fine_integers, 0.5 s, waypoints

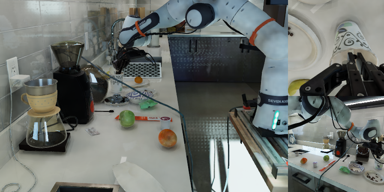R 704 -500 118, 30 -23 -93, 61 80 0, 11. Camera 437 1143 490, 7 -95 -30, -100 -7 0
70410,-50009,11844,8854,26213,-1684,1123

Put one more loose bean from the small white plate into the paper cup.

71475,-50764,10578,8345,26121,-1813,286
